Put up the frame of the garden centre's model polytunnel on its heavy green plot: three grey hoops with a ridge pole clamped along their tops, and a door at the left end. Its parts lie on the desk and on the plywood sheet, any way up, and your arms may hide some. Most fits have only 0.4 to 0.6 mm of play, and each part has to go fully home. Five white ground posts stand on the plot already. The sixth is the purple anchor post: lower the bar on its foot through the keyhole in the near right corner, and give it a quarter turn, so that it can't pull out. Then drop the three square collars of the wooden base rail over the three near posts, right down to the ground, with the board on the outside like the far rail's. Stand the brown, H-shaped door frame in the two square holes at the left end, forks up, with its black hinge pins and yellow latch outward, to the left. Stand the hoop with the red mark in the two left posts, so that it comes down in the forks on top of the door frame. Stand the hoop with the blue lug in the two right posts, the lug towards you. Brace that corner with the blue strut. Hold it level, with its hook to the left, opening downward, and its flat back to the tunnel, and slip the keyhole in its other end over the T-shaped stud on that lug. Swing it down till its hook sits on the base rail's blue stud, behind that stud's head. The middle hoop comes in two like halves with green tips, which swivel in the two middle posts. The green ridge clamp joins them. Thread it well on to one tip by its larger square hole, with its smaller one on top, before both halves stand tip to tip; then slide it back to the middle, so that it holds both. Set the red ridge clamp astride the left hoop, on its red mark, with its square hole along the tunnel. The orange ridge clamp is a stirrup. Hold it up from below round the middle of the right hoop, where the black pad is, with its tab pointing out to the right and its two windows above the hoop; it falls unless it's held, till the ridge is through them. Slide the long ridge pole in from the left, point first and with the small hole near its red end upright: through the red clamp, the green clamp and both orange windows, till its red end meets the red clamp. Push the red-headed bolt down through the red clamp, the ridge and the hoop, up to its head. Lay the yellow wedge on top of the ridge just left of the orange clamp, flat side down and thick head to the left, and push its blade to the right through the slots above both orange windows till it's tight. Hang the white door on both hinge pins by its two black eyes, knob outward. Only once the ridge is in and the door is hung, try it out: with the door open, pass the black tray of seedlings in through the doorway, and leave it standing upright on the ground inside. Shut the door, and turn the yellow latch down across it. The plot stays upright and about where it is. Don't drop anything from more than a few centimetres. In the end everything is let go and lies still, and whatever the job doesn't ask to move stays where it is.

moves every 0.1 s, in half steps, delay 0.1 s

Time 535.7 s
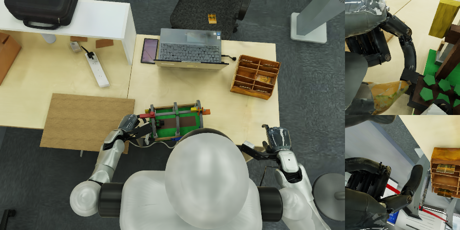C572 R600785319496590543493457590058e625758219 L468820346563578505511498401013e425772259

L508506501
L504508501
L502508501
L503508499
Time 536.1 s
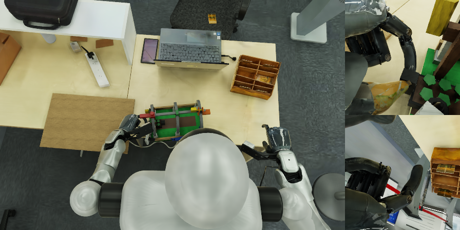C572 R600785319496590543493457590058e625758219 L469821346563577506511498401013e426772259

L500500500
hold
hold
hold
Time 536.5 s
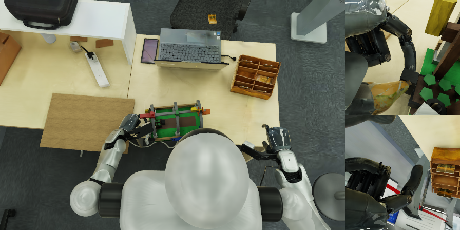C572 R600785319496590543493457590058e625758219 L469821346563577505511498401013e426772260

hold
L500500500500500500521
L500500500500500500521
L500500500500500500514
L500500500501500498505
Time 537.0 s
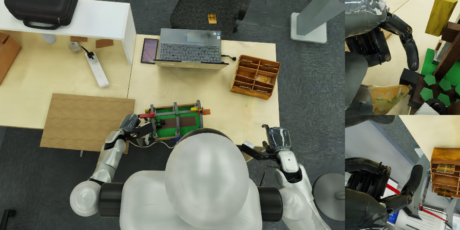C572 R600785319496590543493457590058e625758219 L469821346563577505511498401024e426772260

hold
hold
hold
hold
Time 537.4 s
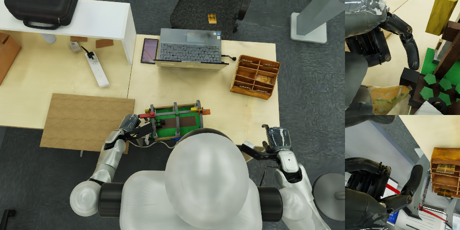C572 R600785319496590543493457590058e625758219 L469821346563577505511498401025e425772259

L489484500
L477470499
L469476496503512497496
L471488493504524491500
L474506496506534485480
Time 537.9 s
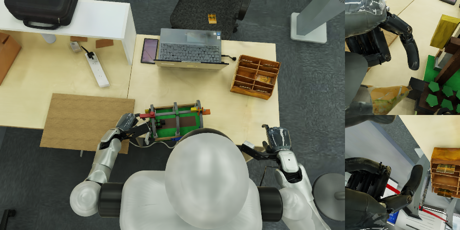C572 R600785319496590543493457590058e625758219 L465817345566575503505499400025e422771260

L479516498507540481482
L485510505504524489500
L490498513503506499505
L500496506
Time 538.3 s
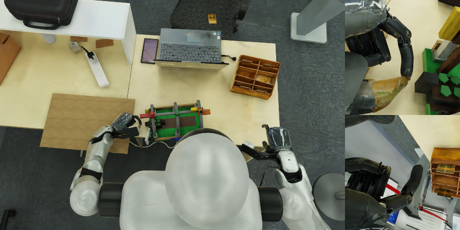C572 R600785319496590543493457590058e625758219 L462819344573568491484503401002e418769270

L499500502500500500505
L499500502500500500505
hold
hold
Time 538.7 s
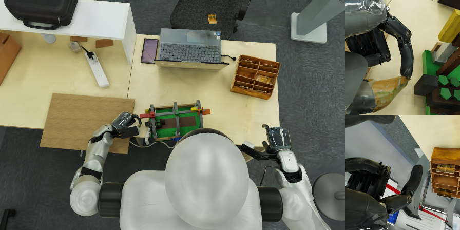C572 R600785319496590543493457590058e625758219 L462819345573568491484503401002e418768270

hold
L503504499
L505508498
L507510498
L511508500
L511506500
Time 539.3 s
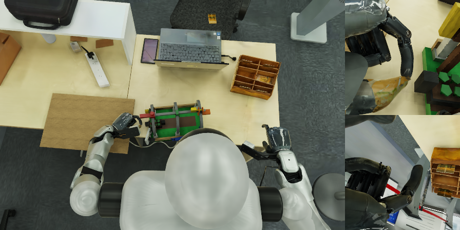C572 R600785319496590543493457590058e625758219 L463820344572568490484503401002e419768271

L511506500
L513504501e493496508
L512500503e491496507
L505500504
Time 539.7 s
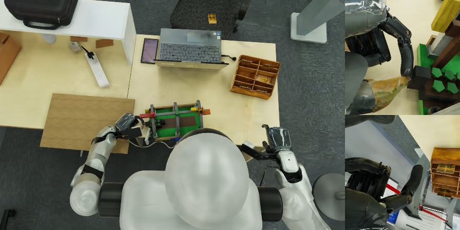C572 R600785319496590543493457590058e625758219 L466821344573568490484503401002e419768272

L504500501
L508500501
L512500503
L514500501
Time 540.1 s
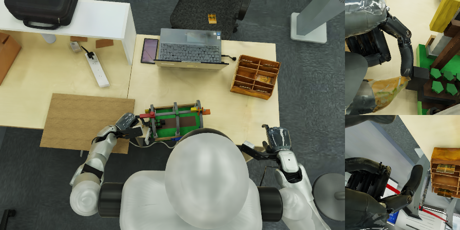C572 R600785319496590543493457590058e625758219 L466821345573568490484503401002e418768273

L511500500e491496505
L511500500e489494506
L505500504
L509498506
